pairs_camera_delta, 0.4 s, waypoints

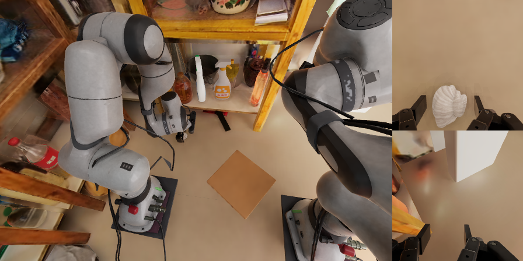R 404 -151 572, 44 8 89, 74 54 -41, 52. L -77 32 1042, 12 53 84, -12 85 -51, 72. Camera 783, -9 -52 -85

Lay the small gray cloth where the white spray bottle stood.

R: position x=+0 y=+1 z=+0 rotation rx=+0.0 ry=+0.0 rz=+0.0 grip=-1 | L: position x=+1 y=+0 z=+1 rotation rx=+0.1 ry=+0.0 rz=+0.0 grip=+1
